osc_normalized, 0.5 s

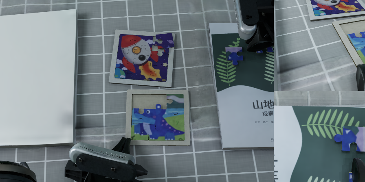R 387 -170 44, 2 29 -96, 100 5 3, 6. L 210 50 14, 88 -23 -42, -26 -97 -1, 0. Camera -25 19 711, 43 2 -90, 1 -100 -2

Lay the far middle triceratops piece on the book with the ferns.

[-0.013, -0.001, -0.061, -0.005, 0.041, 0.004, 0.96, 0.000, 0.000, 0.000, 0.000, 0.000, 0.000, 1.00]
